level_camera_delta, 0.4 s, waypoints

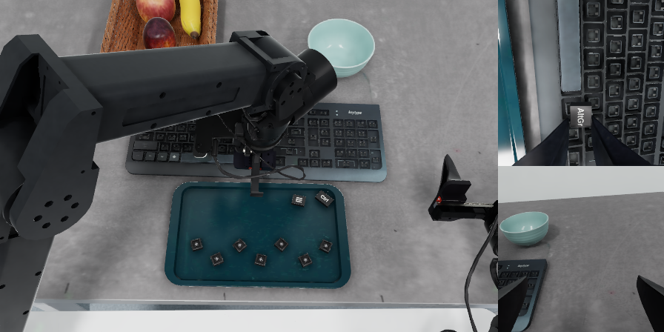R 307 496 275, -1 24 97, 100 7 -1, 88. L 4 587 351, -12 96 24, 6 -24 97, 15. Camera 623, 0 87 48, 100 0 0

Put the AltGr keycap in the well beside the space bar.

R500500500 L496501500500499502493
